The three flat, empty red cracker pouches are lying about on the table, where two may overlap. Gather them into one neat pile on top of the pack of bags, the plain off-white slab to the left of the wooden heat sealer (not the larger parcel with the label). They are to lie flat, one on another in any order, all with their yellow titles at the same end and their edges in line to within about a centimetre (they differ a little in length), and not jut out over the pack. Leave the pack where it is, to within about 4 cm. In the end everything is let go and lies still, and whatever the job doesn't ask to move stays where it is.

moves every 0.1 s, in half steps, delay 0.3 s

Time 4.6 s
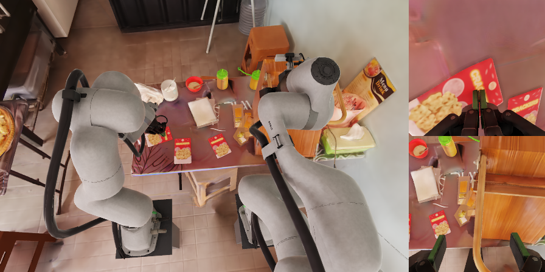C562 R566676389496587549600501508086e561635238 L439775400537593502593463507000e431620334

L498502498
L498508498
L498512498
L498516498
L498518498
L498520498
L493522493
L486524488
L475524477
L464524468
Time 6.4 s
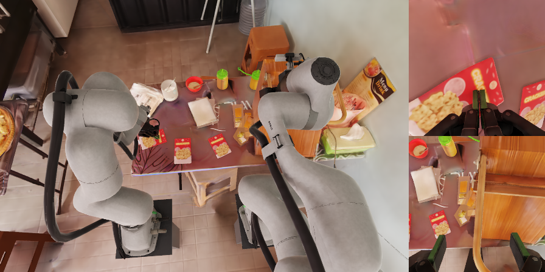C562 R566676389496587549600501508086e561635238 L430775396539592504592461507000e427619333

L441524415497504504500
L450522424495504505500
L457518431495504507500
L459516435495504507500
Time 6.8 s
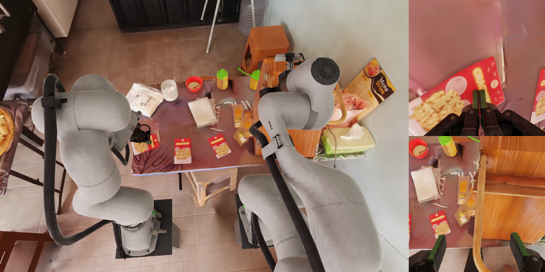C562 R566676389496587549600501508086e561635238 L420775388539592505592461508000e423617330

L464516438495504507500
L467518444495504505500
L469518448495504505500
L469518450495504505500
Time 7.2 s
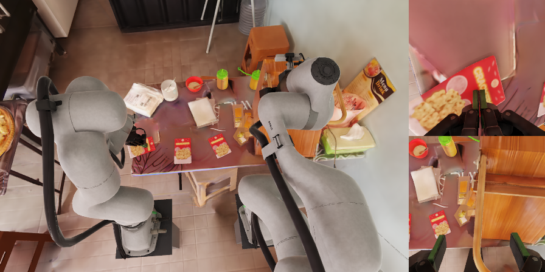C562 R566676389496587549600501508086e561635238 L416775383539592505592461508000e421616328

L469516450495504505500
L471516449495504505500
L476516453497504504500
L481516458497504504500
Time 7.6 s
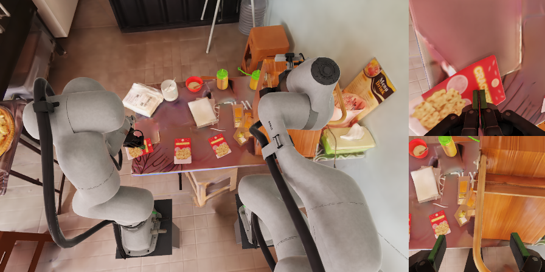C562 R566676389496587549600501508086e561635238 L413775381539592505592461508000e420616327

L485516462497504504500
L487516463495504505500
L500500500500500500500
hold
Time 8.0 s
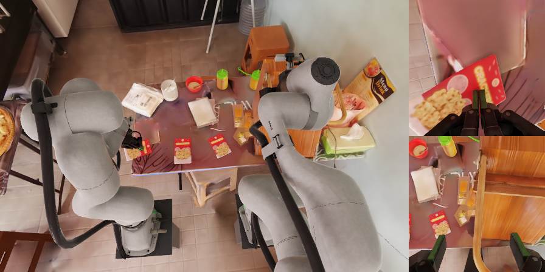C562 R566676389496587549600501508086e561635238 L412775379539592505592461507000e420615327

L500498500
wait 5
L500490498
L500480498
L500466498
L502452500
L490454503501502492530
L480462505500506486530
L443468511498516470527
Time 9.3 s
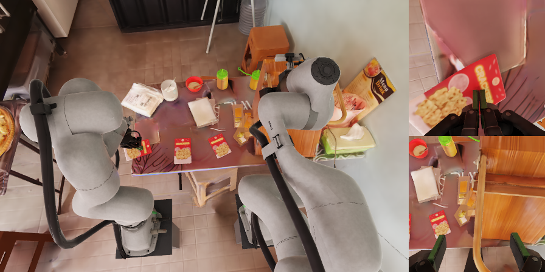C562 R566676389496587549600501508086e561635238 L411773379538592504592461507000e419615326

L408474524497524458517
L365480535495534446508
L336490543494542438500
L346512542490548435500
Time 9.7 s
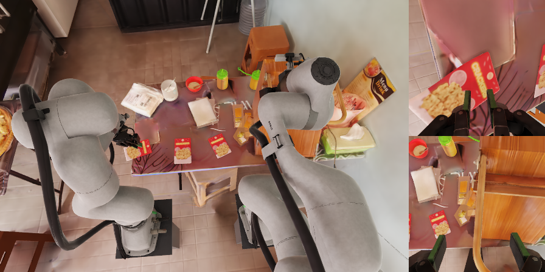C562 R566676389496587549600501508086e561635238 L408768380547588501588453503026e416615325

L391530534487540449500
L416544533485542447500
L453544528489536459500
L471546524483542448500
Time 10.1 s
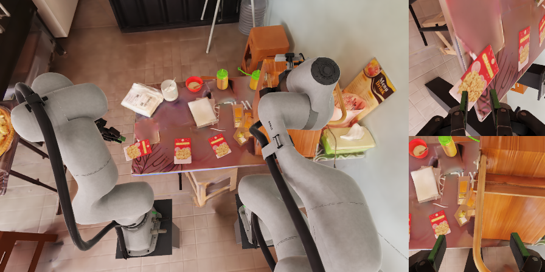C562 R566676389496587549600501508086e561635238 L387760384571570490569429491030e403626338

L482540516484534456500
L486544514481538448500
L487544512484534454500
L493548509481534448500
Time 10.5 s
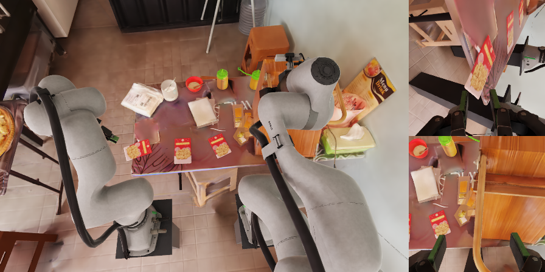C562 R566676389496587549600501508086e561635238 L381764386582550472549414488030e391647352

L499552508478534442500
L511552505481526446500
L521554503482516454500e460720475
L511542509490508473500
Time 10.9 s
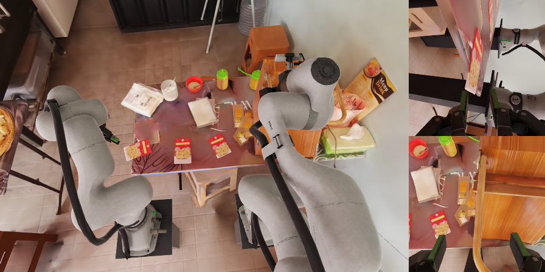C562 R566676389496587549600501508086e561635238 L381768386586525455524403492030e382670358

L502524512496504486500
L490506513
L488496516
L492494513
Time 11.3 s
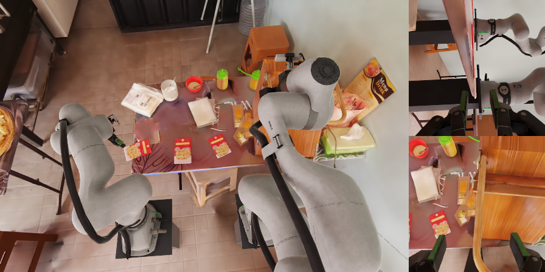C562 R566676389496587549600501508086e561635238 L385775384585500447500400501030e377696357

L497498510
L501500506
L502504504
L502504500
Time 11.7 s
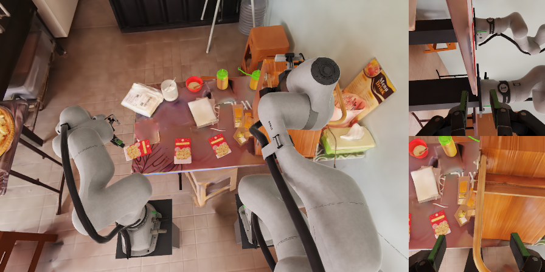C562 R566676389496587549600501508086e561635238 L384775385584500446500400500030e376700356

hold
hold
hold
hold
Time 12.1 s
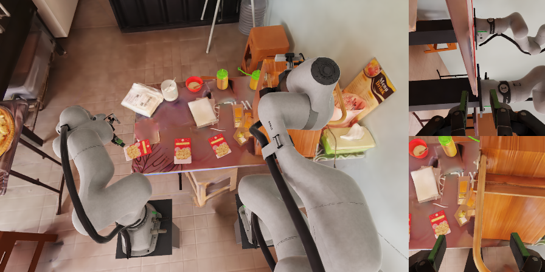C562 R566676389496587549600501508086e561635238 L384775386584500446500400500030e376701355

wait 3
L512498496500494500500
L521498491500486500500
L534498485500476500500
L546496484500468502500
L548492482502464502492
L546488478504464501492
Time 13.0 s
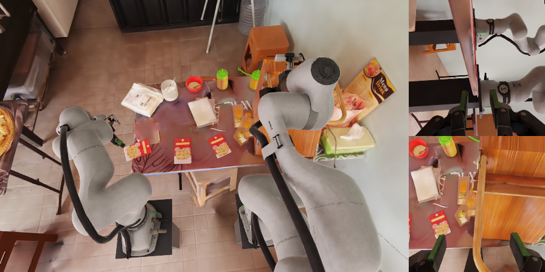C562 R566676389496587549600501508086e561635238 L385776385585499448499400501030e375700355

L534488482504474501494
L524488485504482501500
L517492492504488503478
L512496496506490503478
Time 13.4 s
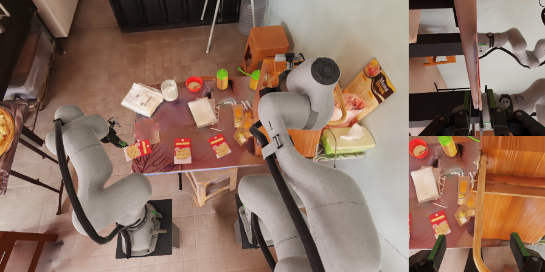C562 R566676389496587549600501508086e561635238 L390776384591498459499400503022e375691356

L510500499506492503481
L508502499506492503492
L506502497504494503500
L505502495
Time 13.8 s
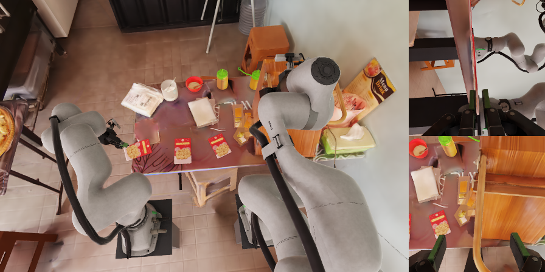C562 R566676389496587549600501508086e561635238 L392775382593497463498400503005e375686356

L503496492500492502500
L499492490500488500498
L492488483500474500498
L487486477500464500498
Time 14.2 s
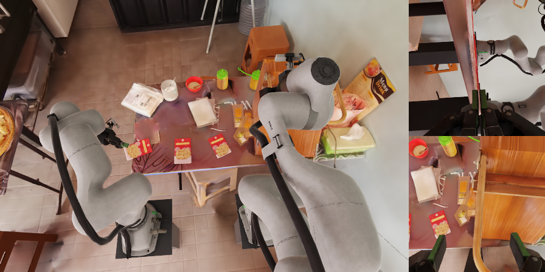C562 R566676389496587549600501508086e561635238 L392775383594500466500400500002e375683356

L484486468500446498498
L483488460500434498498
L490490453499420496498
L495488448499410496498
